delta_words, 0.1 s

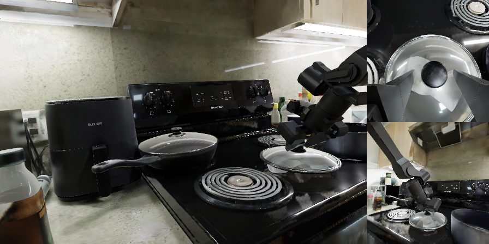R 320 168 556, -18 78 60, 96 0 29, 66. Camera 219, -1 13 99, 100 7 0

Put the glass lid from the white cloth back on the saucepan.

R down 3 away 1 tipaway 0 close 40
